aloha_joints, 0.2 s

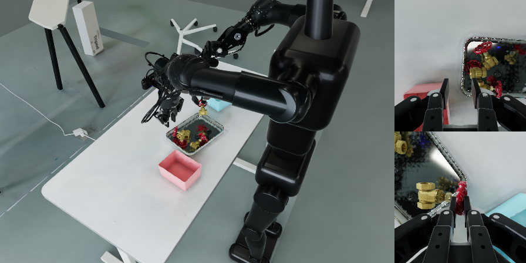R joints 82 -13 -13 66 -59 45 -22, 419 -105 107, 17 11 -98, 59 -81 1, 13. L joints -95 15 24 -62 23 -47 32, 434 140 165, 11 -7 -99, -22 -97 5, 35. Camera -94 826 956, 36 -61 -70, -87 -49 -2
[-1.662, 0.256, 0.416, -1.083, 0.400, -0.821, 0.561, 0.40, 1.424, -0.220, -0.233, 1.153, -1.027, 0.778, -0.380, 0.15]

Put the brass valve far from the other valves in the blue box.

[-1.678, 0.227, 0.432, -1.203, 0.333, -0.701, 0.629, 0.39, 1.517, -0.394, -0.373, 1.172, -1.308, 0.781, 0.026, 0.00]
